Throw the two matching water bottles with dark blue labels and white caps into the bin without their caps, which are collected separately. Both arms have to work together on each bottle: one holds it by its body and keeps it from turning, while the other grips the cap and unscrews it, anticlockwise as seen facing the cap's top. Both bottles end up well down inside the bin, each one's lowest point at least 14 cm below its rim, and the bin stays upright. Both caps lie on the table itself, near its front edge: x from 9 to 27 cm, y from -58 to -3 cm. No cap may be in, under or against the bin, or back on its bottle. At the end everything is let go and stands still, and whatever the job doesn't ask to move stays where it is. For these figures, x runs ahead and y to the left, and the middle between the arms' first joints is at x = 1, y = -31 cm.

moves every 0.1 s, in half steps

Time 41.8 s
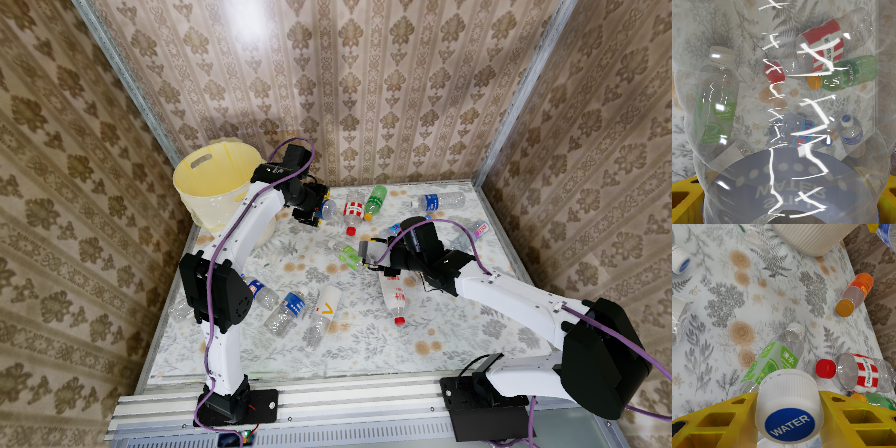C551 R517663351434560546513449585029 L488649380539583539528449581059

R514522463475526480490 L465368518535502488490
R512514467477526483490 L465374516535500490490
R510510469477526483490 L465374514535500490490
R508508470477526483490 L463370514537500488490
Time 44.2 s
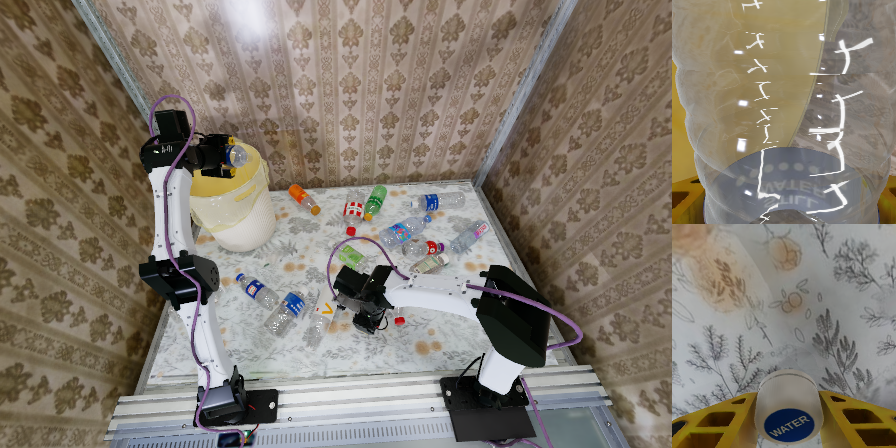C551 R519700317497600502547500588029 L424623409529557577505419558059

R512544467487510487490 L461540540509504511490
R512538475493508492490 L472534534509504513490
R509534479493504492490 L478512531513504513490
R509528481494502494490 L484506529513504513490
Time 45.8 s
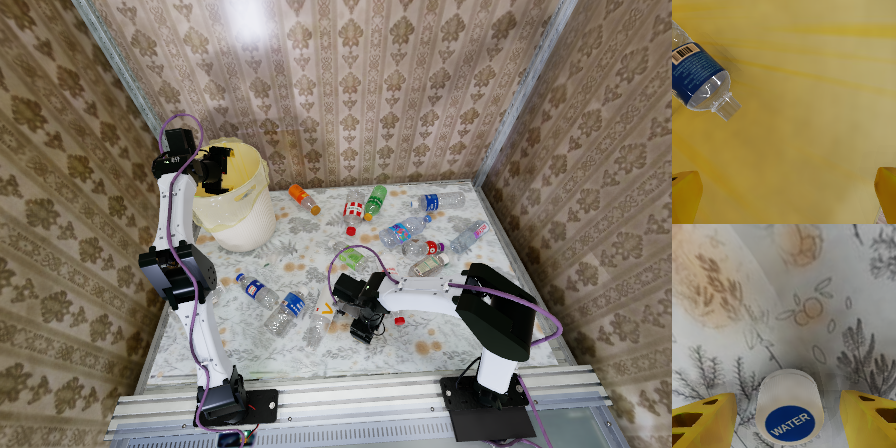C551 R519707315497600500550501587053 L417641413523563574512423562086

R515498479495500490500 L501470510512502503500
R515498479495500490500 L502474506510500503500
R515498479495500490500 L502478502506500502500
R515498479495500490500 L502482500
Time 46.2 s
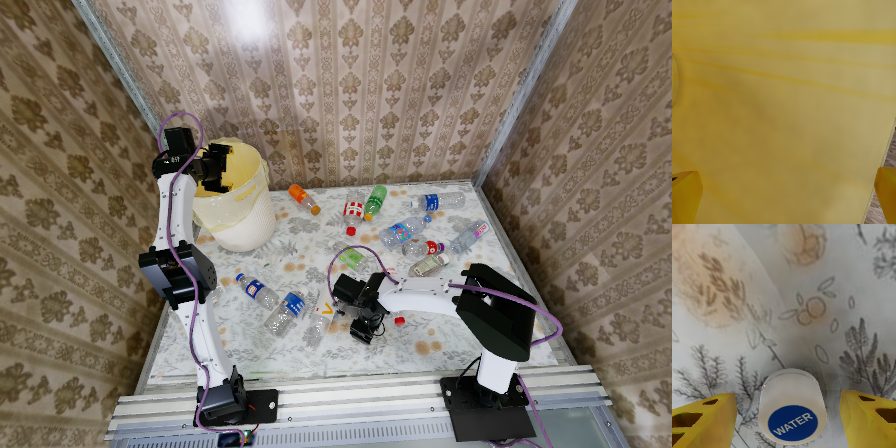C551 R519707315498600500550501587053 L417639415522561576513421559086

R515498481495500490500 L504486496
R515498487495502492500 L504492496
R510498495496502494500 L504498496
R504498498 L504498496
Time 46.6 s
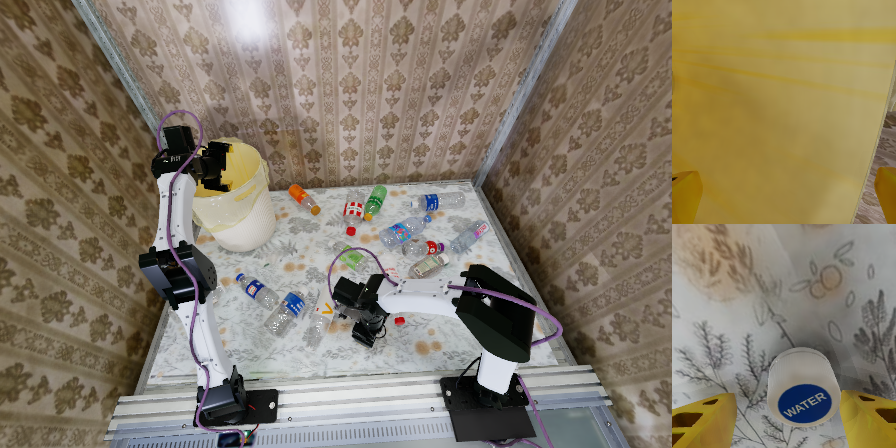C551 R521707312502600497550501586053 L417637415522560577514420558086

L502500496
R496498504 L500502494
R494498506 L500502494
R494498504 L500502494
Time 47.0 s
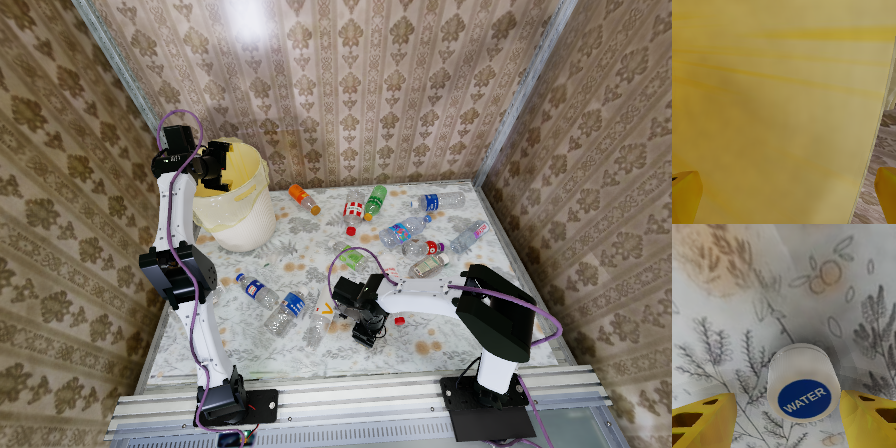C551 R521707312502600497550501586053 L417637415522560577514420558086

R496500504 L500502494
L500502496
L500502496
hold
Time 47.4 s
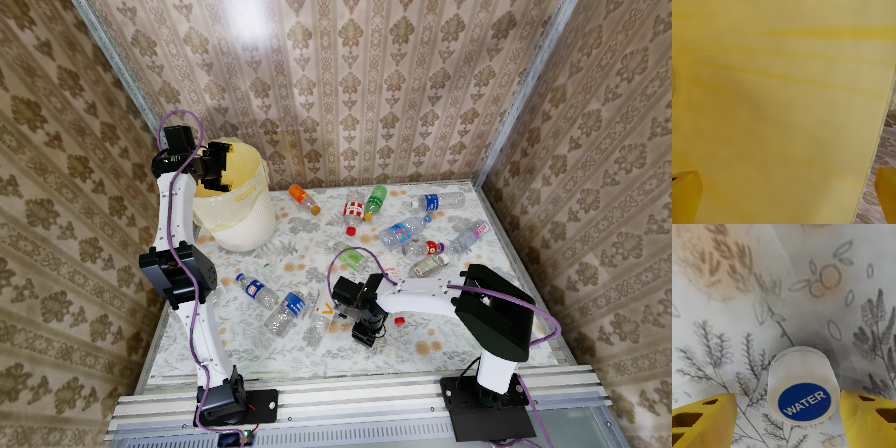C551 R521707313502600497550501586053 L417637415522560577514420559086

hold
R498484502 L502482498506504506500
R498468502 L506468500509510513500
R500446502500502502500 L512446495512516525500
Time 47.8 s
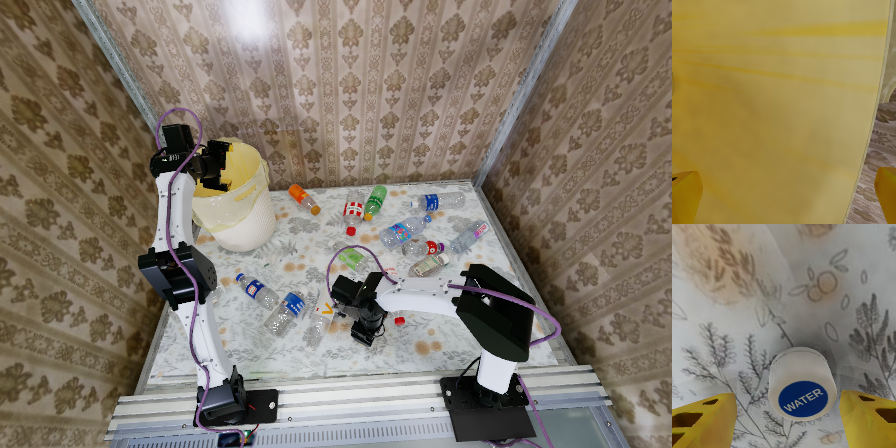C551 R520705313502600497550501586053 L417634414522559578517419557086

R504428502 L521424489518522535500
R512414507497506510500 L527434480516526541500
R515404511495512516500 L528464470507528543500
R521412517493516520500 L527482454499528544500
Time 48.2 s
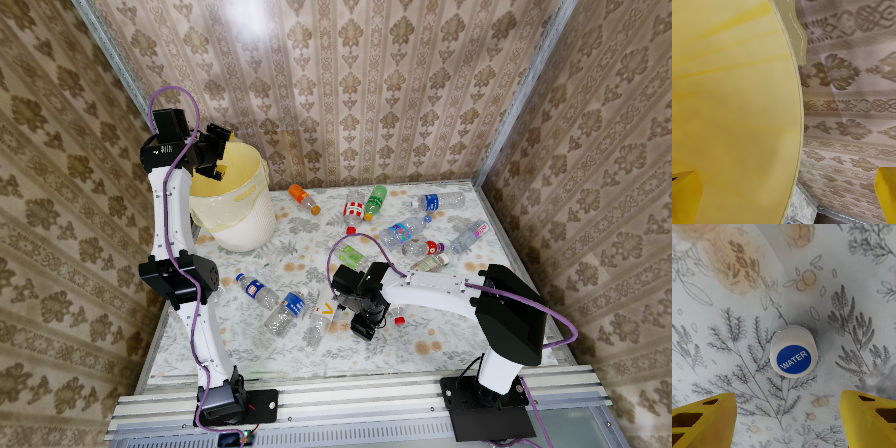C551 R520695314498600496553505585053 L422621410521555581539419544086

R523424521493516520500 L528466442501530544500
R517448511493510516500 L521470453502522534500
R514454507493510518500 L523478447500524534500
R511452511493510520500 L524492441498524534500
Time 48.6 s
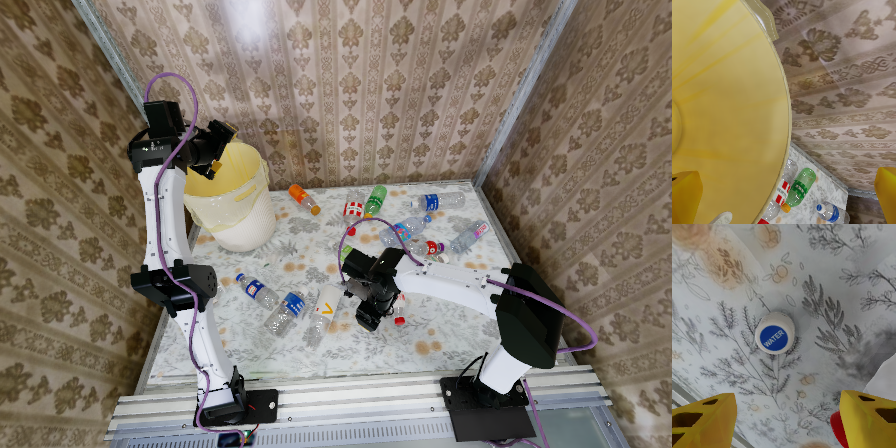C551 R523690317492599491560511579053 L425613401521556580558427536086

R509452513497508520500 L521506451494520530500
R509450515499510522500 L524508443494522530500
R507448514499508524500 L524510441494524532500
R507452512499508522500 L521524447490522527500
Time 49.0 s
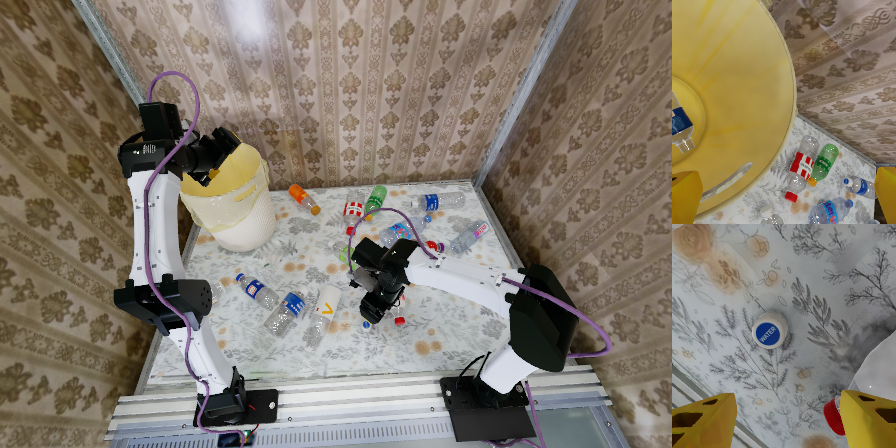C551 R525685320484598490565518574053 L429611389521560577571437530086

R509454515497508522500 L522526443492524528500
R507452514497506522500 L522536437490526529500
R505452514499506522500 L522540439490524527500
R505450516501506524500 L522542439492524528500
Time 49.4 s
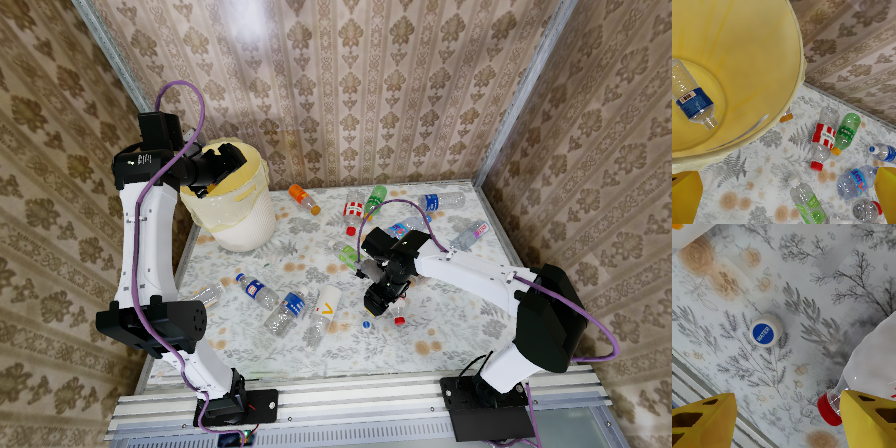C551 R526682322478597487568525569053 L433614377521566572582448524086

R505450514501506524500 L520548439490526527500
R507450516501506524500 L520554443490526527500
R505450516501506524500 L517558447490526527500
R505450516500506526500 L517568445488526525500
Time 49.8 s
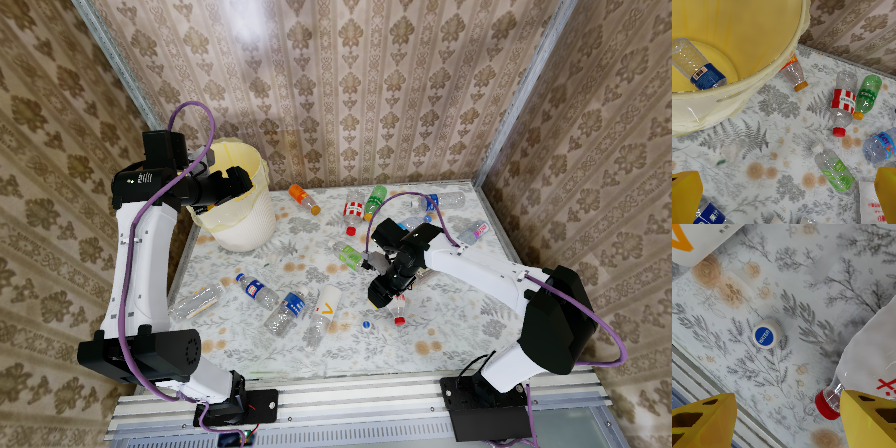C551 R528679325470594487571532563053 L436620365521572566590460515086

R505448514500506526500 L517570445488526525500
R505448516500506526500 L515570447490526525500
R503448516501504524500 L515570451492526526500
R503448516501504524500 L515572453492526526500
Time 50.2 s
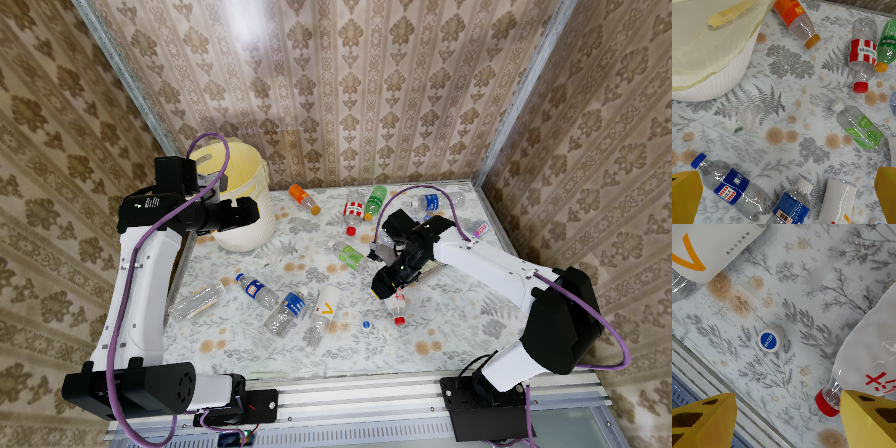C551 R529675328462591486572539557053 L439630352520578559596472505086

R502456508503502520500 L509550477497518518500
R503458508503502520500 L509550481497518518500
R503456508503502520500 L509556477497520518500
R507452514503506524500 L514572461493524520500
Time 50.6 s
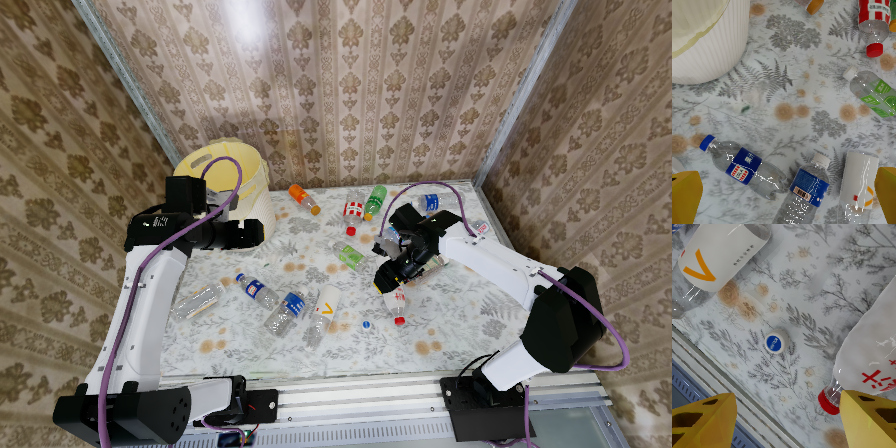C551 R530673330456589485573545552053 L441638344519582554598481496086

R503454512505502520500 L509554477495518516500
R503454510505502520500 L507552478497518516500
R501452510505502522500 L510558475497520516500
R505452514503506524500 L513576459493522520500
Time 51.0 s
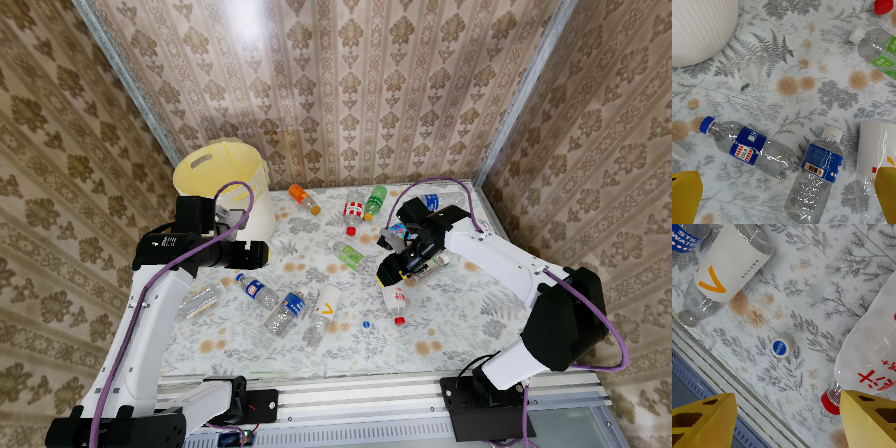C551 R531670333451586485572550548053 L443646336517585550598488486086

R503458510505502520500 L510554475495518514500
R501456510505502520500 L509552477495518514500
R501454510505504520500 L510560473495518516500
R505450514503506522500 L513576455491522517500
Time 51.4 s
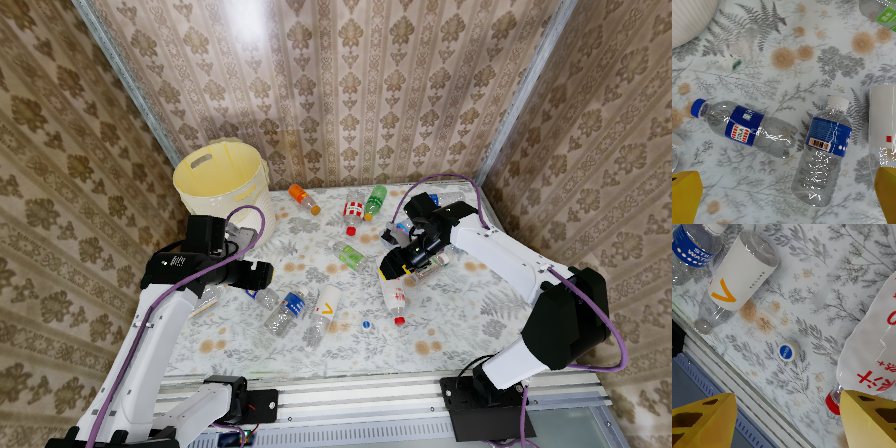C551 R532667335445582486571555544053 L445653328516588546597495476086

R503458510503504520500 L508556470493516514500
R501458510503504520500 L506552472495516514500
R501460510503506520500 L508560466495518516500
R505456514501508522500 L511578451491522517500
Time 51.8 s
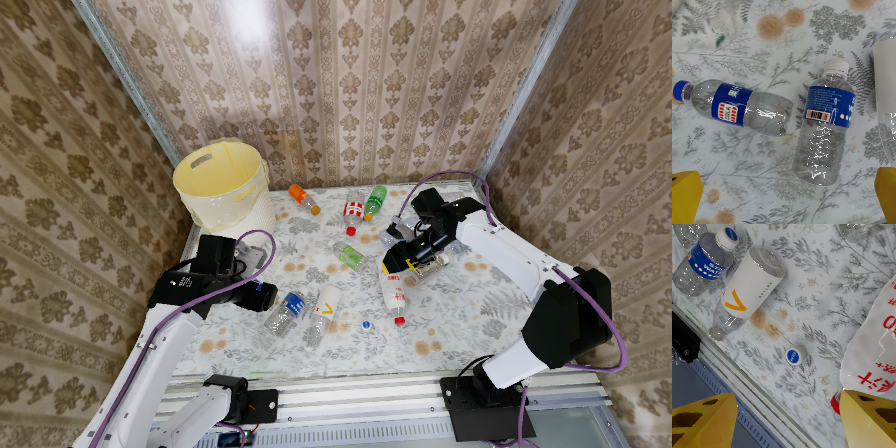C551 R533664337440579487570560540053 L446661320514590542594501466086

R503460510503506518500 L506556468493516512500
R501460510501506520500 L502554470493514512500
R502462508501506520500 L502554470493514514500
R503462512501508520500 L504562460493518514500
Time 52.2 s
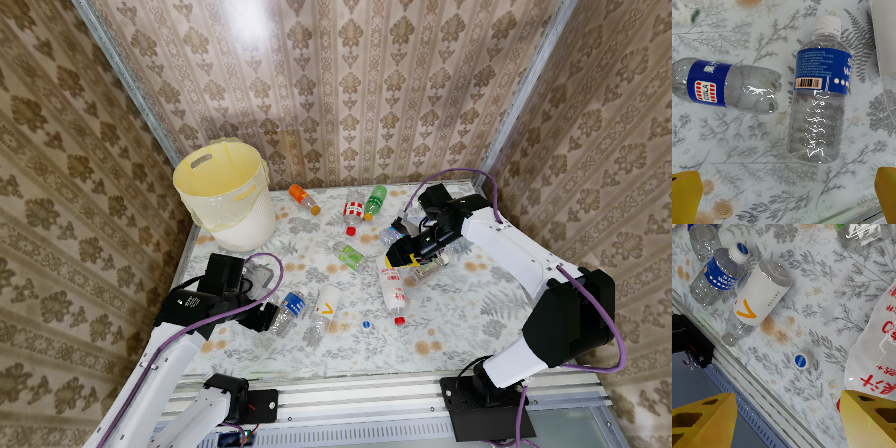C551 R534661339435575489568564536053 L447668313512591539590506458086

R503464512501508518500 L504554464493516514500
R500468508501506514500 L501542478493510510500
R498470506501504514500 L501538484493508510500
R498472504501504514500 L497538484494506508500
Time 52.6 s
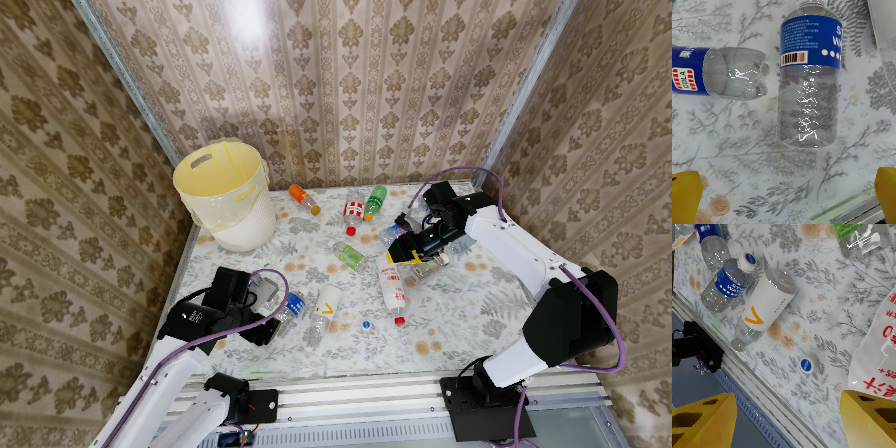C551 R535659340432573490566567534053 L448673309511592538587510451086

R500474504501504512500 L499536484494506508500
R500476504501504512500 L499532488494504506500
R500474506501504512500 L501530490494504506500
R500476506501504512500 L499532488494504506500
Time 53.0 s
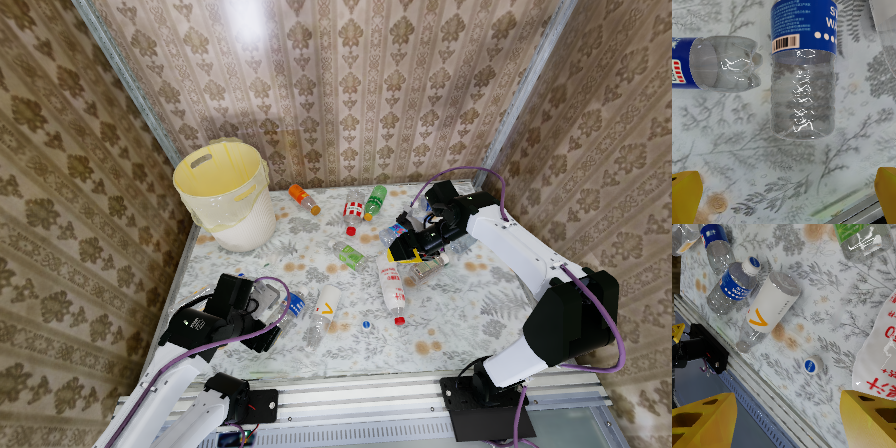C551 R535658341430571491565568532053 L447675306510592537585511449086

R500476506501504510500 L499530488494504506500
R500478504501502510500 L499528488494504506500
R500480504501502510500 L500524492494502506500
R500482504501502510500 L498522496494502506500
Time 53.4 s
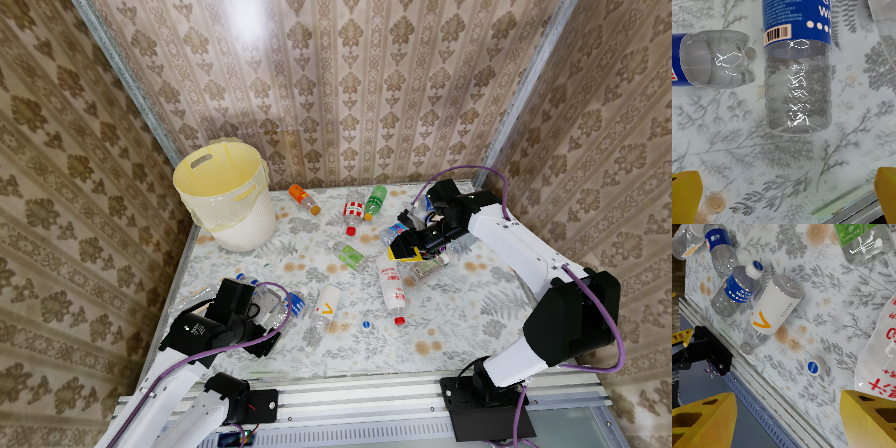C551 R535657341429570491565569531053 L448677305510592537584513447086

R500484502502502508500 L498520498494500504500
R498484502502500508500 L496520498492498503500
R498484502502500508500 L498520498492498503500
R500486502504500506500 L498520498492498503500
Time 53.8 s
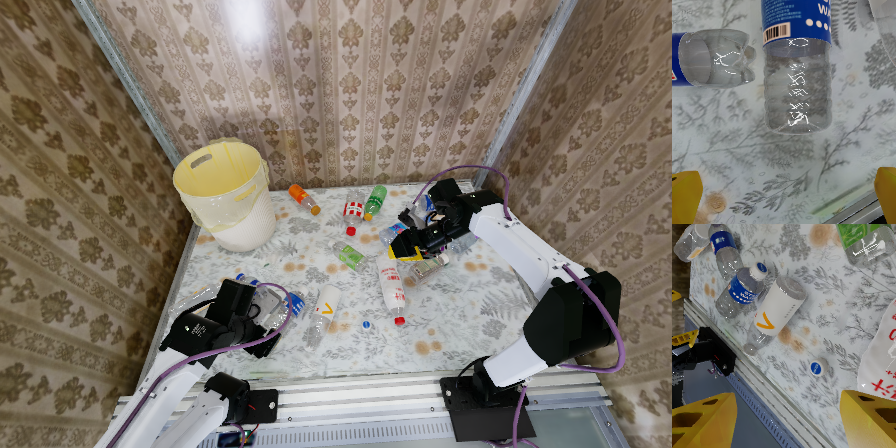C551 R535656342428569491564571531053 L448677305509592537583513446086

R500490500 L498516500494498502500
R500494500 L500510502
R500494500 L500506502
R500496500 L502504502
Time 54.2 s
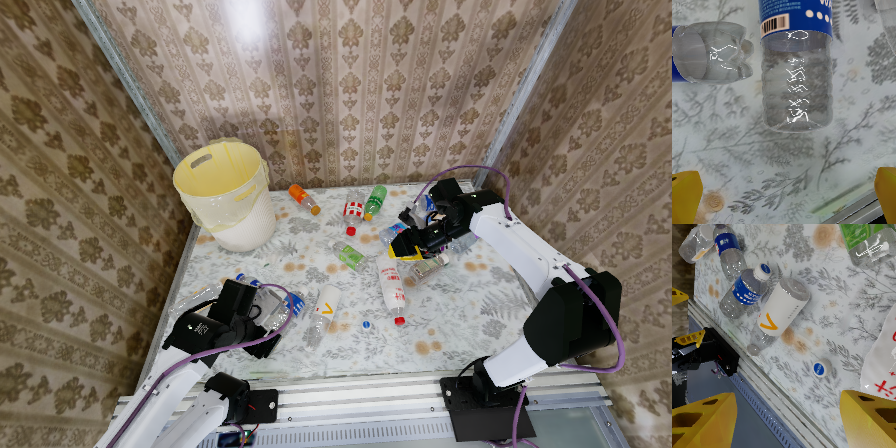C551 R535656342427568491563572530053 L447679304508593536583513446086

hold
hold
hold
hold
hold
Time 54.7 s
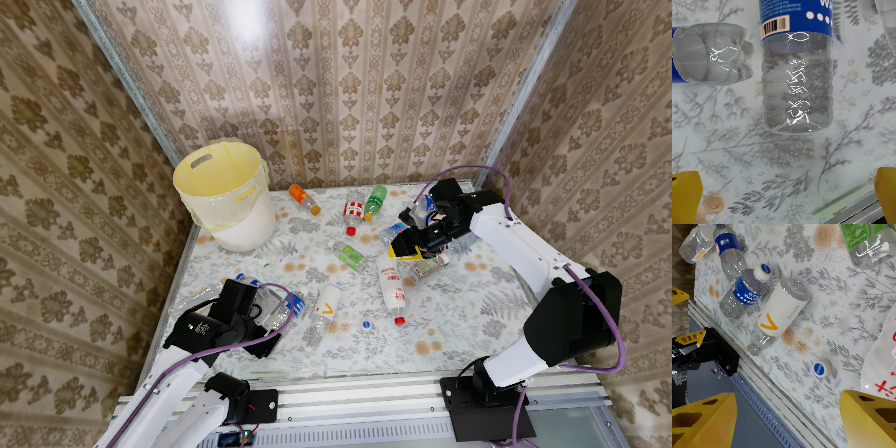C551 R535656342427568491563572531053 L447679305508593536583513446086

hold
hold
hold
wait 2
L510528505498500502500
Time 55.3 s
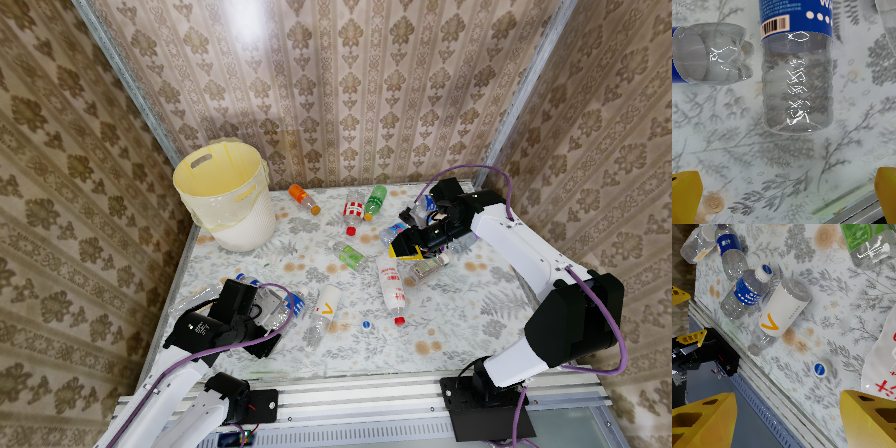C551 R535655342427568492563572531053 L448679305508593536583513446086

L519556511496500504500
L517552511
L510552525
L508552541510494499500
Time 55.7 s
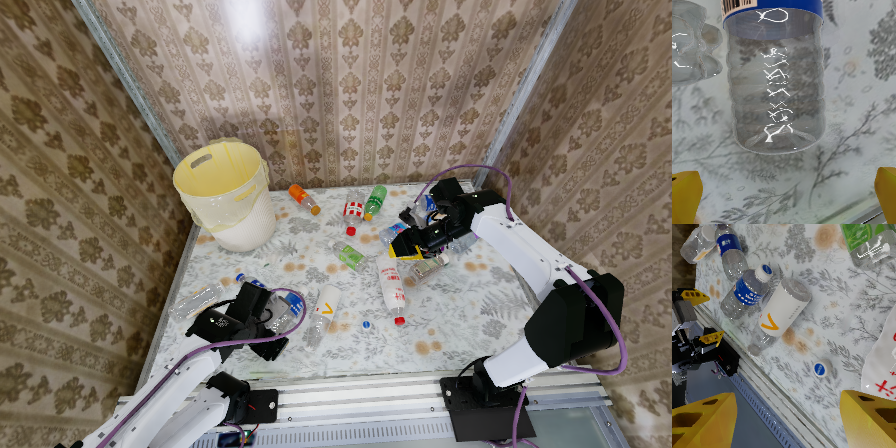C551 R535655342427568492563572531053 L450690304507595529582511444086

L506552538510494499500
L510552541510496497500
L511552547510496495500
L511544543510496495500
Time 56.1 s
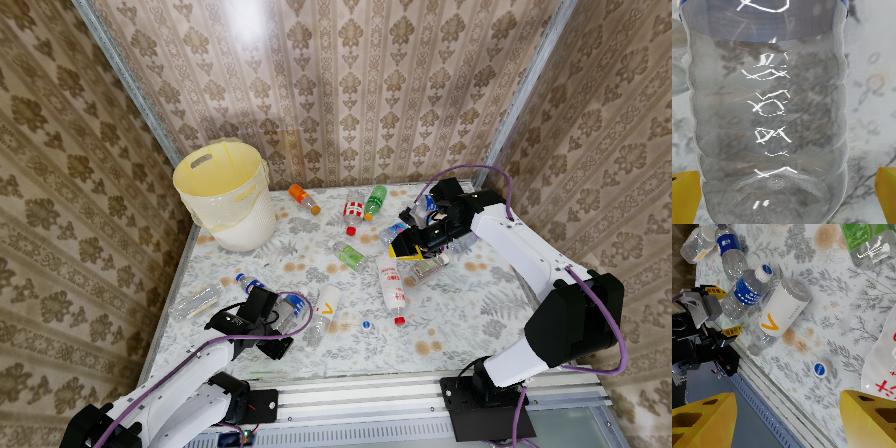C551 R535655342427568492563572531053 L450701307506596527583511445086

L514532539510498493500
L514510533510500493500
L510500527508500493500
L507496516506502494500
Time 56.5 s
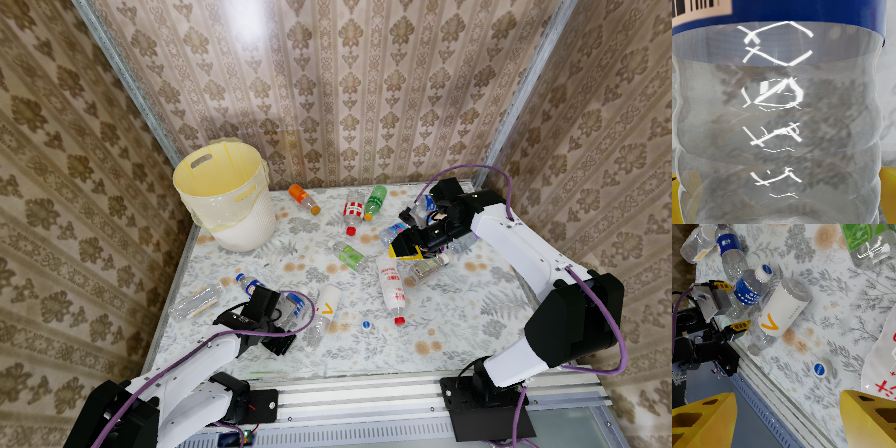C551 R535655342427568492563571531053 L451704311507595531584511447086

L505496508
R502496506496504504518 L504498504502502498460
R505488512493508510518 L504498500500502500460
R509476525489514517510 L502500500500502500460
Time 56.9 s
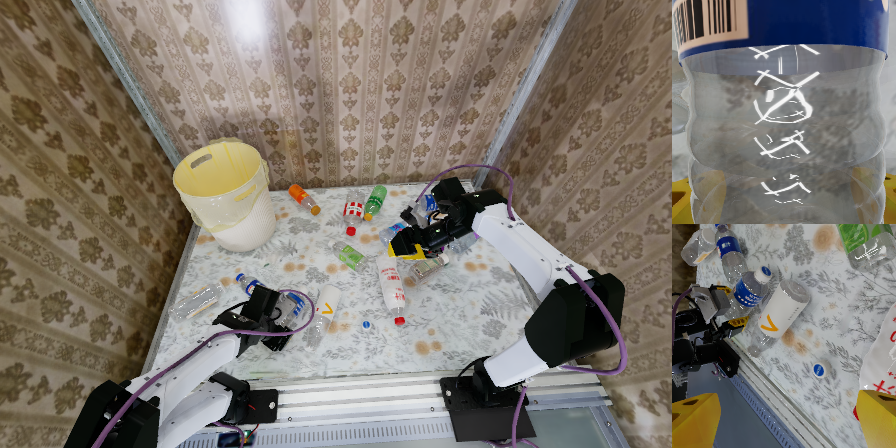C551 R536655342426567493562572530071 L452704312508594532584511447062

R506466532486518525500 L502500500500502500460
R502458536482520529500 L506470500510502503460
R498454540482522531500 L512440503520502505460
R492462538484516525500 L510436503520500505490
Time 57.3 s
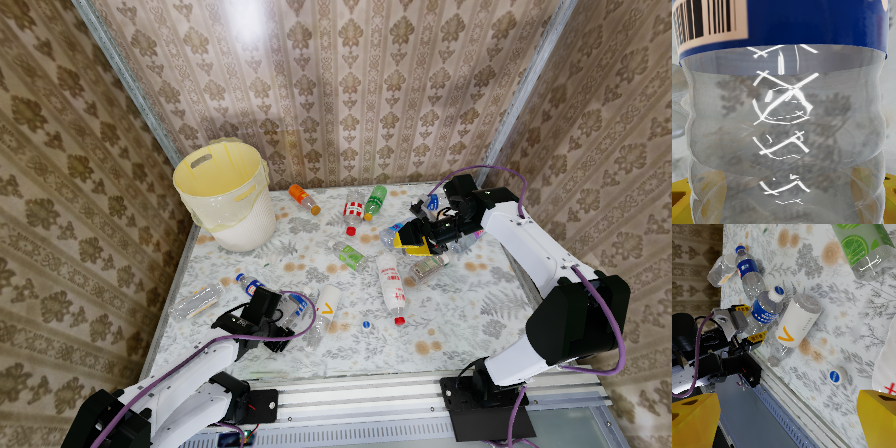C551 R538651345419559497557580520071 L454701311510593536582513444062

R492466538487514523500 L509422509522498505490
R492466540487514523500 L509414513522498505490
R495466544487516523500 L515402513524500505490
R497462548486518527500 L520404531524510501490
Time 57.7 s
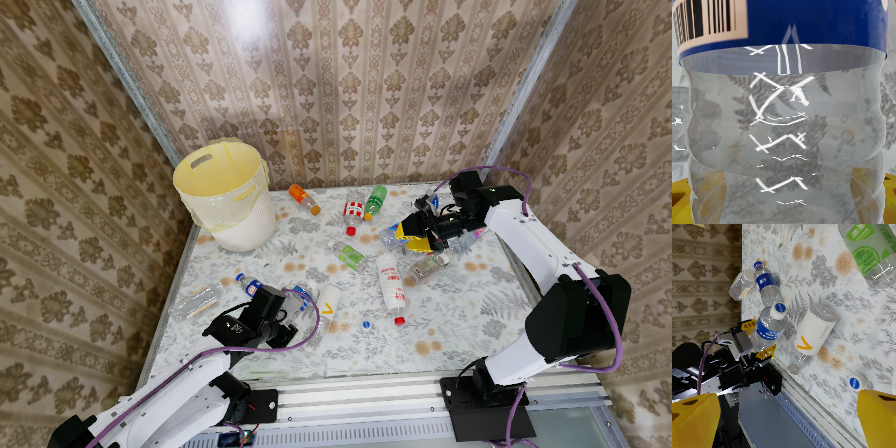C551 R539647348414552500551585511071 L459690313513588545579519441062

R499460552486520529500 L523416548520518501490
R497464548488516525500 L517438545516518503490
R495466548486516525500 L523444555514528501490
R493466548484518527500 L532444566516538499490
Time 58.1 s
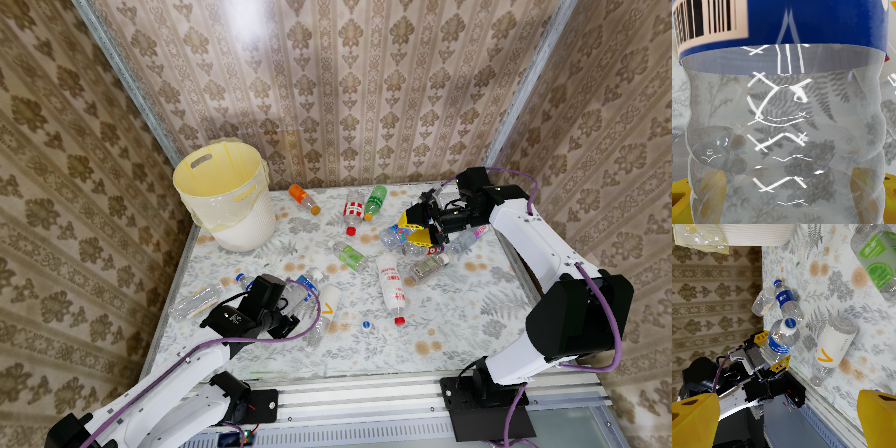C551 R539643353410543505544590503071 L460684319515587547572523435062

R493470542487514523500 L532444564518532495490
R488480537481514521500 L541438575523538491490
R480490529475514518500 L545436581523544489490
R480496525477512517500 L539440575521536491490
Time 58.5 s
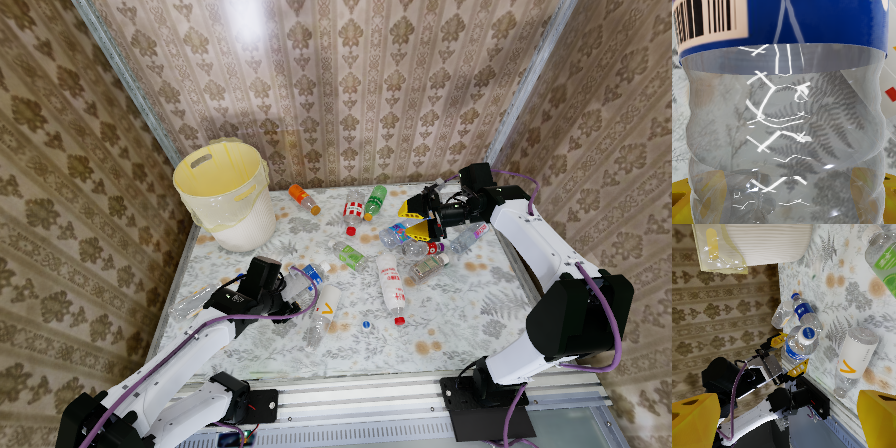C551 R538641357408537510537593493071 L463680328524585547561524425062

R473502518473510512500 L543436579523540489490
R465500516471510512500 L547434581523546487490
R465498512477506511500 L538442570521536487490
R461504510473508510500 L543440575521540487490
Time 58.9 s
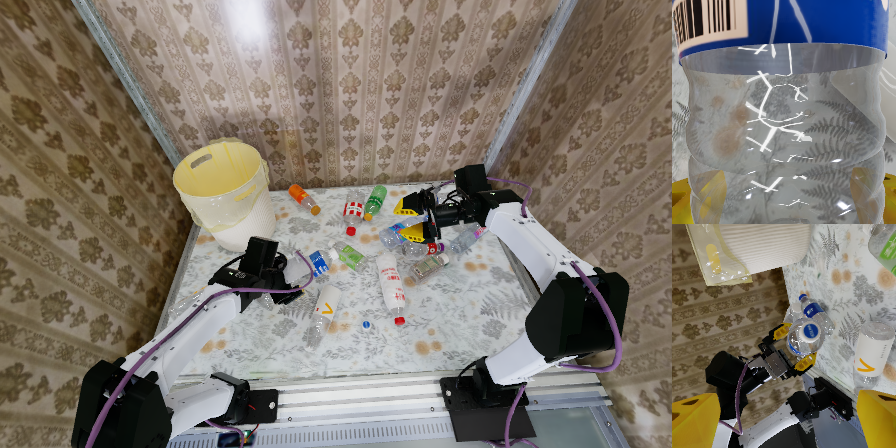C551 R535641358407535511533592480071 L467676338535582546548526417062

R461504512471510508500 L547440575521546487490
R467504512476508507500 L542444569519538487490
R465504512476510507500 L542446571519540487490
R465508516474512504500 L544446569519544487490
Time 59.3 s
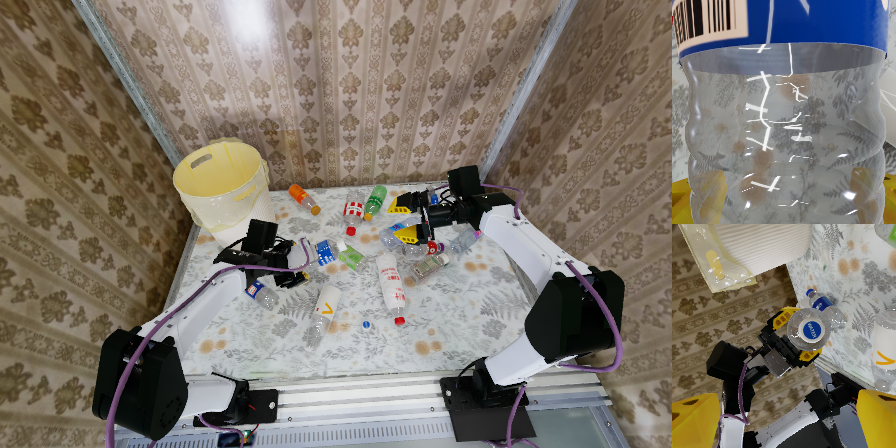C551 R531642358406533510529590467071 L472672349547577543534529411062

R467510514478510503500 L538450562517538489490
R469508514480510503500 L533454552513536491490
R471510516480510503500 L532460540511534491490
R473512516480510503500 L530462540508532493490
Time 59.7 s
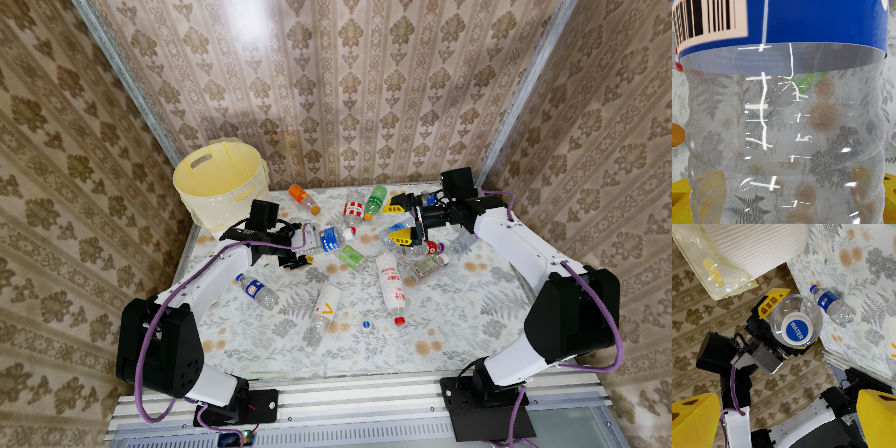C551 R528643358406533510526586457071 L477667359556573540520535409062

R473510516482510501500 L524472532504526492490
R479512515486508501500 L519478517500520494490
R481512515488506501500 L515480511500518494490
R481514515490506499500 L513480509498516496490
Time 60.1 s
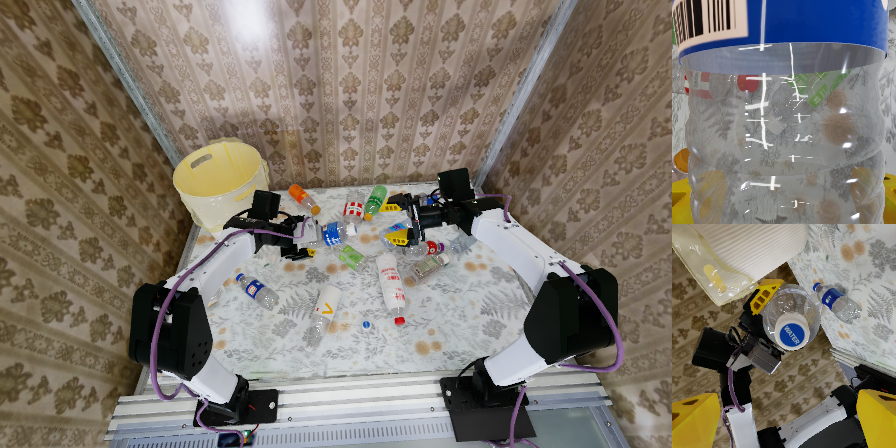C551 R526643358406533510524584451071 L479665363560571537512537408062

R481512515492506500500 L513480513498514496490
R479514513492504500500 L513482513498514496490
R481514513492504500500 L511484511498512494490
R481516513490504499500 L511484509498512494490
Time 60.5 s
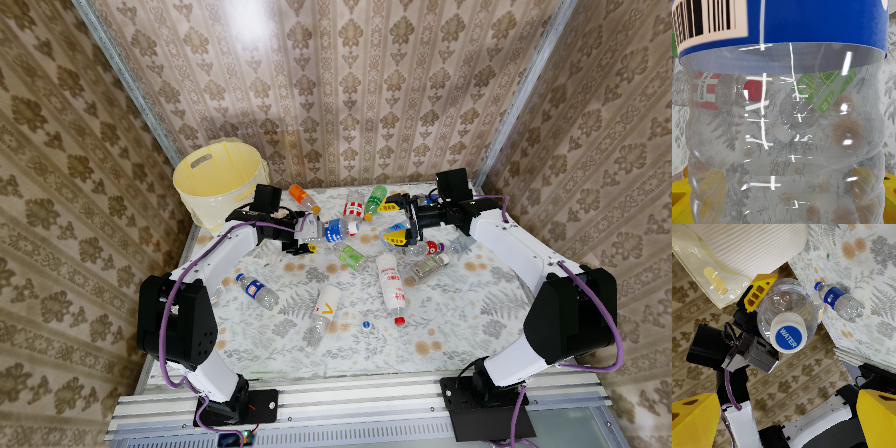C551 R525643358406533510523583449071 L480664366563570534507539408062

R483516513492504500500 L510486507496510494490
R485516513494504500500 L508486502496508496490
R485516515496504500500 L506488498496506496490
R487514513 L504488496494504496490
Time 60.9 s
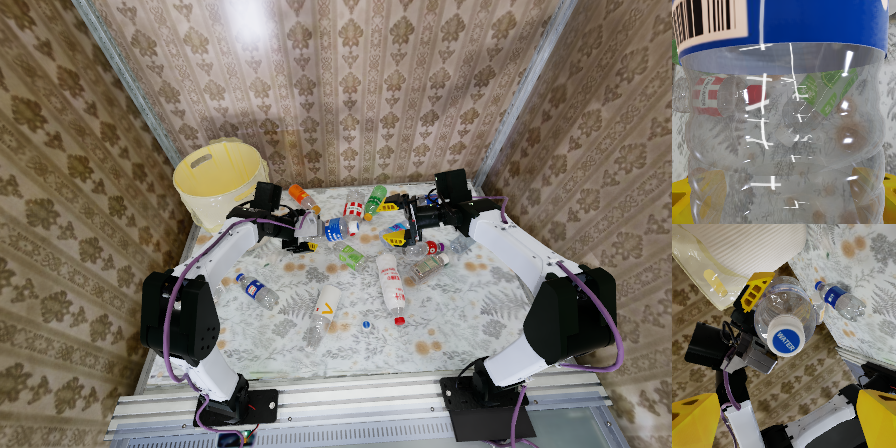C551 R525643358406532511522582447071 L481663367564570533504539408062

R487512513 L504488498494502496490
R489512511 L504488498494502496490
R493514510 L502492498
R498510506 L502498496
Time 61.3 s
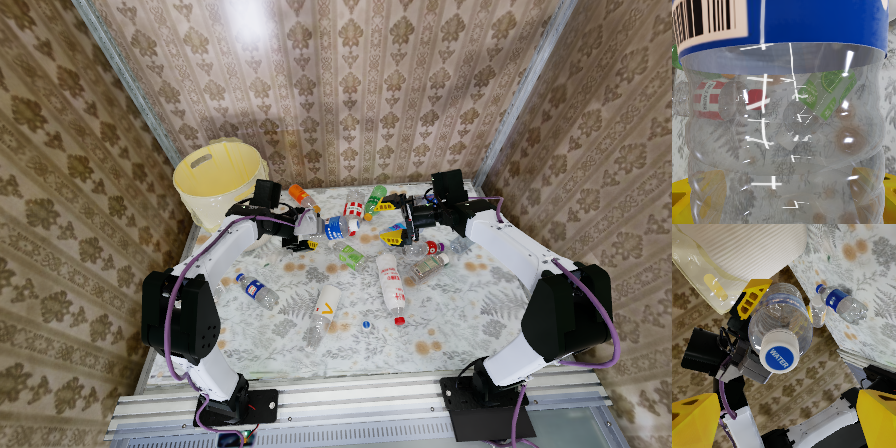C551 R523644360406533511522581446071 L481662367565569531504538408062

R500504502
hold
hold
hold
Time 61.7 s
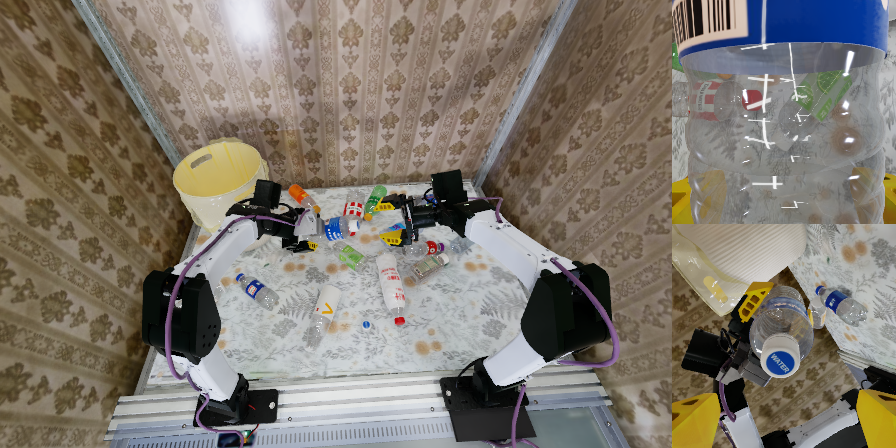C551 R523644360406533512522581446071 L482662367565569530504537407062

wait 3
R478500499
R456500497
R436506500
R431514508
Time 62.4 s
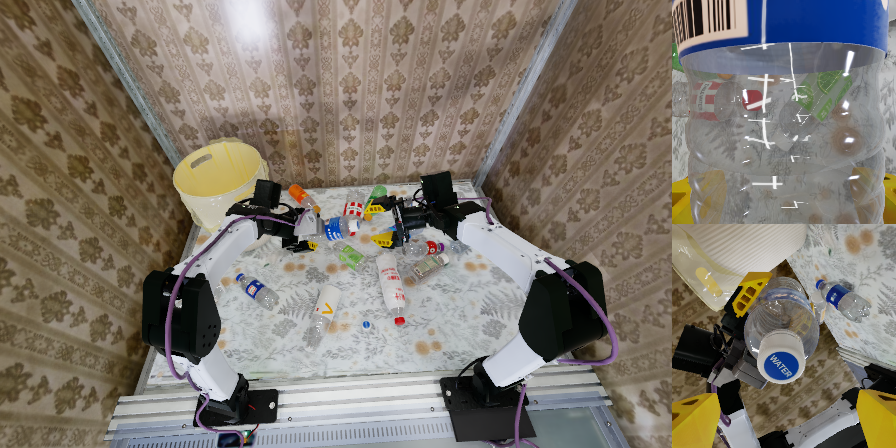C551 R515645358406533509523581446071 L482662367565569530504537407062

R457512515
R471510520500506500500
R477506519502506500500
R477504515
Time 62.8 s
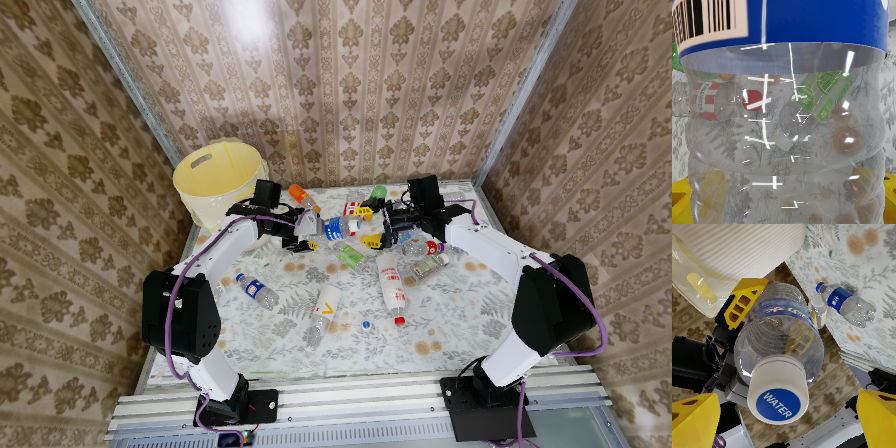C551 R510648359406534509524580445071 L482662367565569530504537407062

R481500511
R491496511
R497492512
R499492510504504500474
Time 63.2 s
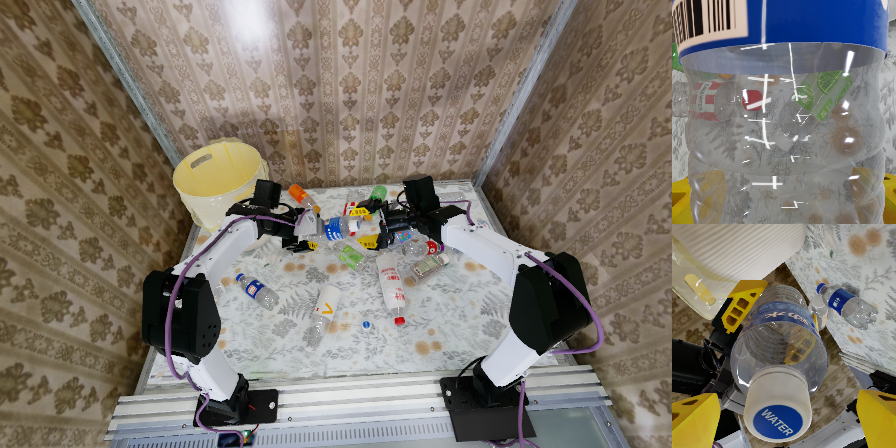C551 R508649360406534510523580445065 L482662367565569530504537407062

R500494508504502500474
R500494508504502502487
R498494506
R498494506
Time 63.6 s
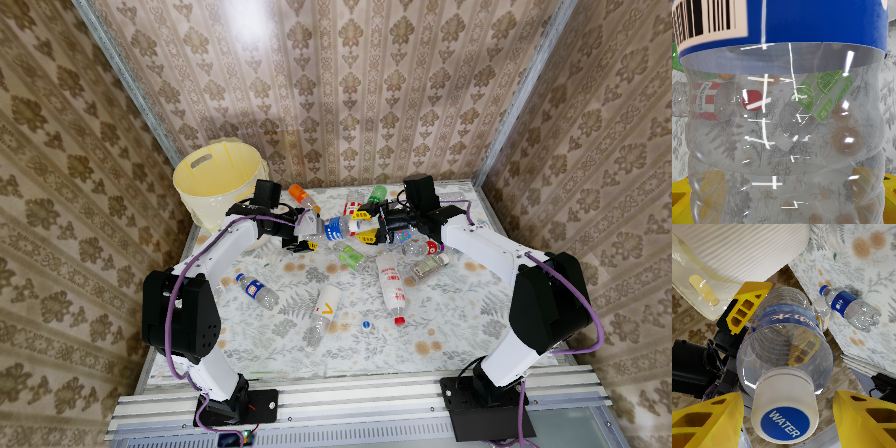C551 R508648360406533511522581446046 L482662367565569530504537407062

hold
R500500502500500500460
R500500500500500500460
R500498500500500500470
